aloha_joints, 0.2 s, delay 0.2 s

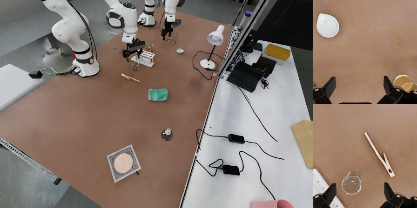R joints 9 -18 17 -161 9 142 50, 331 -374 137, 0 0 -100, -52 -85 0, 89. L joints -27 26 -23 -107 13 130 -43, 423 66 139, 0 0 -100, -23 -97 0, 89. Camera 828 -1091 760, -20 55 -81, 90 44 7
[-0.478, 0.446, -0.404, -1.875, 0.229, 2.262, -0.759, 1.00, 0.157, -0.322, 0.299, -2.804, 0.161, 2.485, 0.868, 1.00]

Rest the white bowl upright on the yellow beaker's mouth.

[-0.446, 0.496, -0.379, -1.855, 0.245, 2.295, -0.709, 1.00, 0.127, -0.405, 0.239, -2.796, 0.148, 2.390, 0.788, 1.00]
